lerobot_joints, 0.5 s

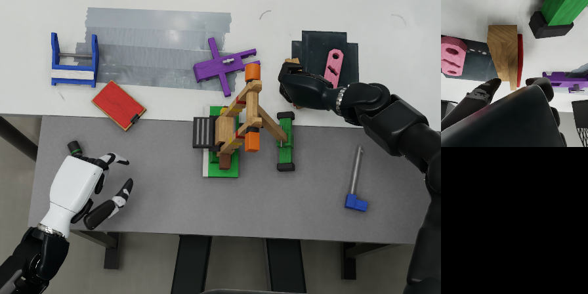R joints -76 -33 104 36 -86 4 -32, 589 -116 43, 66 17 -73, -26 97 -1, 33, tips -11 68 197, -5 118 195, -15 81 136, -37 91 130, -58 103 126. L joints 1 54 -23 -29 15 12 13, 355 207 119, 33 -89 -33, 89 17 43, 26, tips 18 59 193, 27 138 187, 33 95 136, 54 101 128, 77 112 122. Camera 129 26 1140, 26 1 -96, 3 -100 0
{"right_j1.pos": -76.0, "right_j2.pos": -33.5, "right_j3.pos": 104.3, "right_j4.pos": 36.4, "right_j5.pos": -86.5, "right_j6.pos": 4.1, "right_j7.pos": -31.6, "right_grip.pos": 35, "right_thumb_x.pos": -10.8, "right_thumb_y.pos": 67.8, "right_thumb_z.pos": 196.9, "right_index_x.pos": -4.6, "right_index_y.pos": 117.6, "right_index_z.pos": 195.4, "right_middle_x.pos": -15.0, "right_middle_y.pos": 80.9, "right_middle_z.pos": 136.0, "right_ring_x.pos": -36.7, "right_ring_y.pos": 90.7, "right_ring_z.pos": 129.6, "right_little_x.pos": -57.8, "right_little_y.pos": 103.0, "right_little_z.pos": 125.8, "left_j1.pos": 1.3, "left_j2.pos": 53.9, "left_j3.pos": -23.3, "left_j4.pos": -29.4, "left_j5.pos": 14.6, "left_j6.pos": 11.6, "left_j7.pos": 12.9, "left_grip.pos": 27, "left_thumb_x.pos": 17.8, "left_thumb_y.pos": 58.9, "left_thumb_z.pos": 193.1, "left_index_x.pos": 26.5, "left_index_y.pos": 138.2, "left_index_z.pos": 187.3, "left_middle_x.pos": 32.6, "left_middle_y.pos": 94.6, "left_middle_z.pos": 135.6, "left_ring_x.pos": 54.4, "left_ring_y.pos": 101.1, "left_ring_z.pos": 127.6, "left_little_x.pos": 76.6, "left_little_y.pos": 111.8, "left_little_z.pos": 121.9}

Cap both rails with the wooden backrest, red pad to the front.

{"right_j1.pos": -79.2, "right_j2.pos": -30.0, "right_j3.pos": 105.3, "right_j4.pos": 46.0, "right_j5.pos": -81.1, "right_j6.pos": -11.2, "right_j7.pos": -41.7, "right_grip.pos": 34, "right_thumb_x.pos": -10.8, "right_thumb_y.pos": 67.9, "right_thumb_z.pos": 196.9, "right_index_x.pos": -4.7, "right_index_y.pos": 117.0, "right_index_z.pos": 195.3, "right_middle_x.pos": -15.0, "right_middle_y.pos": 80.9, "right_middle_z.pos": 136.0, "right_ring_x.pos": -36.7, "right_ring_y.pos": 90.7, "right_ring_z.pos": 129.6, "right_little_x.pos": -57.8, "right_little_y.pos": 103.0, "right_little_z.pos": 125.7, "left_j1.pos": 1.3, "left_j2.pos": 53.9, "left_j3.pos": -23.3, "left_j4.pos": -29.4, "left_j5.pos": 14.6, "left_j6.pos": 11.6, "left_j7.pos": 12.8, "left_grip.pos": 34, "left_thumb_x.pos": 17.9, "left_thumb_y.pos": 59.8, "left_thumb_z.pos": 193.4, "left_index_x.pos": 26.5, "left_index_y.pos": 137.7, "left_index_z.pos": 187.2, "left_middle_x.pos": 32.6, "left_middle_y.pos": 94.6, "left_middle_z.pos": 135.6, "left_ring_x.pos": 54.4, "left_ring_y.pos": 101.1, "left_ring_z.pos": 127.6, "left_little_x.pos": 76.6, "left_little_y.pos": 111.8, "left_little_z.pos": 121.9}
